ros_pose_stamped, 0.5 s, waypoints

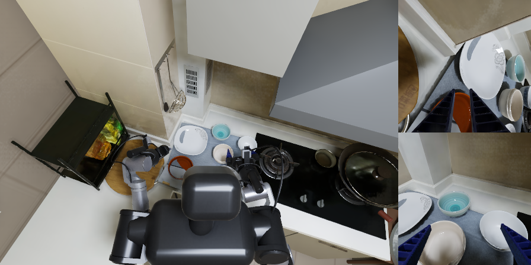R 434 -214 152, 94 16 -29, 16 -99 -2, 103. L 454 163 98, 62 -38 -68, 26 -73 64, 24. Camera -93 18 1225, 51 -2 -86, -1 -100 2
right_pose: {position: {x: 0.4341, y: -0.2139, z: 0.1518}, orientation: {x: -0.802, y: -0.060, z: -0.592, w: 0.056}}
right_gripper: {position: 0.1034}
left_pose: {position: {x: 0.4543, y: 0.1634, z: 0.0978}, orientation: {x: 0.887, y: 0.234, z: 0.277, w: 0.287}}
left_gripper: {position: 0.0241}

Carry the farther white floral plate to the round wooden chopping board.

left_pose: {position: {x: 0.4608, y: 0.1399, z: 0.0624}, orientation: {x: 0.831, y: 0.369, z: 0.169, w: 0.381}}
left_gripper: {position: 0.0230}
